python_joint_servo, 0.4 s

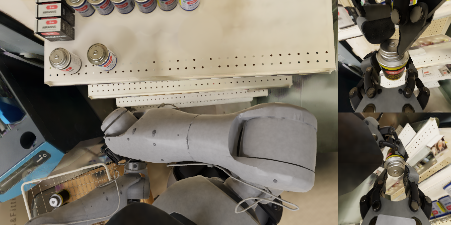R joints -98 84 124 -113 33 -30 40, 356 -78 -27, 20 6 -98, 98 -1 20, 43. L joints 157 80 -128 -125 -41 48 73, 369 -80 -77, 69 -72 2, -71 -68 -18, 67. Camera 204 -217 715, 13 5 -99, -70 -70 -13
right.servo_j([-1.704, 1.460, 2.167, -1.971, 0.573, -0.520, 0.703])
right.gripper.move(0.043)
left.servo_j([2.733, 1.396, -2.226, -2.177, -0.710, 0.844, 1.279])
left.gripper.move(0.067)

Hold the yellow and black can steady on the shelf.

right.servo_j([-1.694, 1.495, 2.140, -1.976, 0.798, -0.356, 0.751])
right.gripper.move(0.000)
left.servo_j([2.735, 1.397, -2.229, -2.176, -0.709, 0.844, 1.280])
left.gripper.move(0.027)
